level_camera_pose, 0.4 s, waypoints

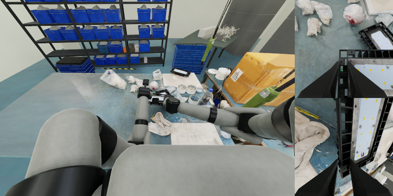R 145 538 451, 8 86 50, 13 -51 85, 27. L -13 527 548, 9 72 68, 99 1 -14, 21. Base. Camera 647, 0 72 70, 100 0 0
R536634363508586550513449585027 L497632387509572568599501486021 B500500500

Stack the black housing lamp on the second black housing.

R536634363508586550513450585007 L497632387509572568599501485008 B506506498
